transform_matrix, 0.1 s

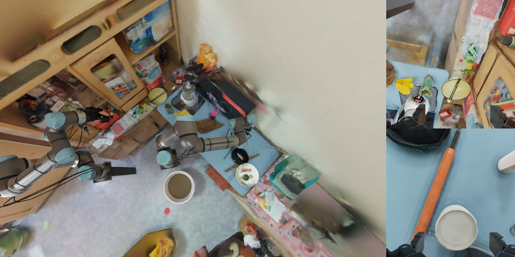R 136 -997 139, 2 -3 -100, 50 87 -1, 88. L 336 -24 499, 38 -39 -84, 71 70 0, 87. Camera -124 -517 1425, 26 -5 -96, -19 -98 0
right matrix: -0.865 0.501 0.025 0.136 0.500 0.865 -0.027 -0.997 -0.035 -0.011 -0.999 0.139; gripper: 0.088
left matrix: -0.593 0.711 0.379 0.336 0.597 0.703 -0.386 -0.024 -0.541 -0.003 -0.841 0.499; gripper: 0.087

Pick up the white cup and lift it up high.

right matrix: -0.865 0.501 0.019 0.137 0.501 0.865 -0.032 -0.997 -0.033 -0.019 -0.999 0.122
left gripper: 0.088
